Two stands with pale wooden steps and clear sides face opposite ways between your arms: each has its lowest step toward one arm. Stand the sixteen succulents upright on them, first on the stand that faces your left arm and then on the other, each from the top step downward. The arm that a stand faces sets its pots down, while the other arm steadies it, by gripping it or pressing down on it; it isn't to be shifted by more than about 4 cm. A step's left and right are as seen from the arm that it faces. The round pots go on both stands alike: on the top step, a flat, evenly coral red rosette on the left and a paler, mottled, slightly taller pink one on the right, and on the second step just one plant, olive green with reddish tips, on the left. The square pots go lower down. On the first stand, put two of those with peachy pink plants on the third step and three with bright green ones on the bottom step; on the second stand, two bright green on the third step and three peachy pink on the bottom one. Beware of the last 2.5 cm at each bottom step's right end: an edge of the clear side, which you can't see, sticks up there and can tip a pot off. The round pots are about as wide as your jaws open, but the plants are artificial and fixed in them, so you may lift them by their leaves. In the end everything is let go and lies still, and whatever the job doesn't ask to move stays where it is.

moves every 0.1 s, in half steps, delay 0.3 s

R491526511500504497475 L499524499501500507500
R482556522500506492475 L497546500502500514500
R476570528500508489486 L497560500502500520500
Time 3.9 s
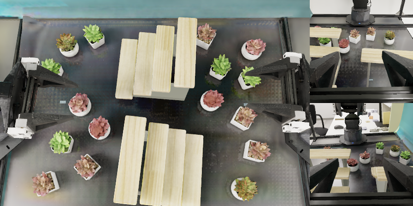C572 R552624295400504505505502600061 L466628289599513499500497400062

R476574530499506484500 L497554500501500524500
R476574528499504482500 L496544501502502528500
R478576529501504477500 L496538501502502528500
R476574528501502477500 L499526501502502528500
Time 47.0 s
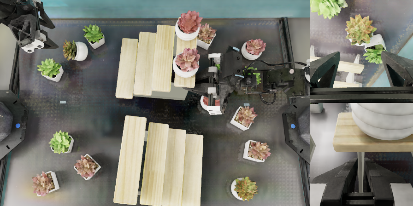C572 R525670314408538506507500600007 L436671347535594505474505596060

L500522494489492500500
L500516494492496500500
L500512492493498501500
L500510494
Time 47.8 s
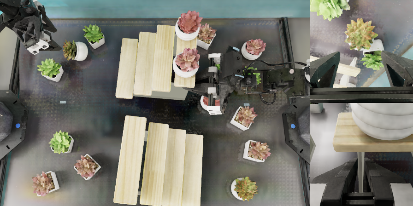C572 R525670314408538506507500600007 L436674348535593502467510594060

L500502497
hold
hold
hold
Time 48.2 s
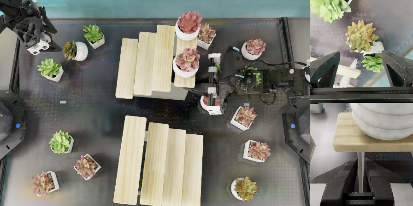C572 R525670314408538506507500600007 L436675347535594501467511594060

hold
L511528500501502499500
L521556502
L525562501
L524554499
L521548499
L517536501
L513524502
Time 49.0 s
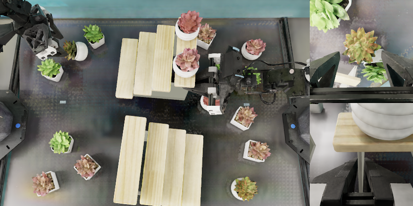C572 R525670314408538506507500600007 L439685347535594501467511594060

L508512500501502499460
L504506499501502499460
L503502497501502499460
L500502497500502500460
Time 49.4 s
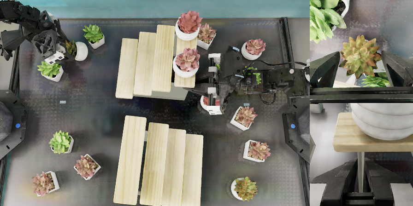C572 R525670314408538506507500600007 L441690347536593501467511594046

L500500497500502500460
L500500497500502500460
L500486497
L500472497
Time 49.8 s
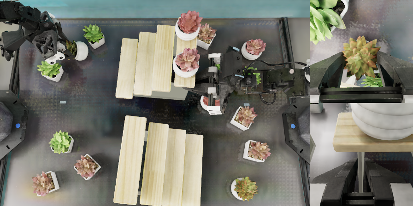C572 R525670314408538506507500600007 L441690347536593501467511594043

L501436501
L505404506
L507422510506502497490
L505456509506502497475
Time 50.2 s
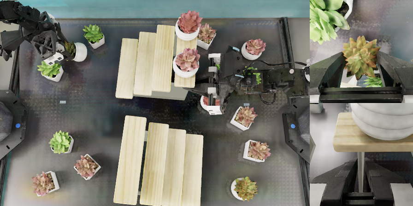C572 R525670314408538506507500600007 L441687346535594499468513594043

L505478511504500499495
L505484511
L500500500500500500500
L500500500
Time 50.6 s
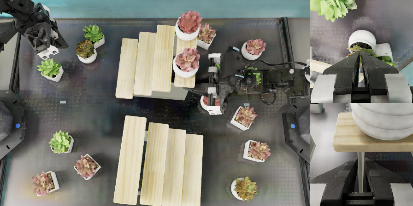C572 R525670314408538506507500600007 L441679346535594499469512594000

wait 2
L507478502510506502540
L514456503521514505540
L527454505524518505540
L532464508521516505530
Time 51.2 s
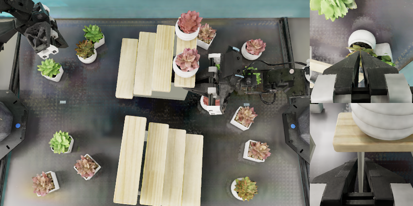C572 R525670314408538506507500600007 L441679346534594500469511595011

L531476509517512503517
L528480512514508503506
L524480514513506502500
L517482512510504499500
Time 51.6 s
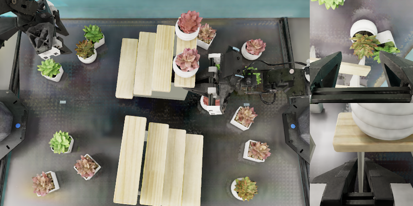C572 R525670314408538506507500600007 L445674345531595507479500598059

L510488510520546503500
L507490510532588508500
L505490509541610511500
L505490509542614513500
